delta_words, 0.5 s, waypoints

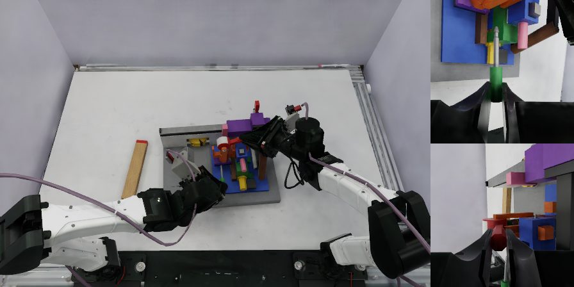R 86 772 486, -72 30 63, 38 92 0, 16. L 12 803 351, 38 53 76, 74 -67 10, 14. Camera 954, 0 86 52, 100 0 0

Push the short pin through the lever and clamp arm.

R right 0 tipaway 0 close 16 L right 13 up 20 away 12 tipaway 1 cw 1 tipright 4 close 14
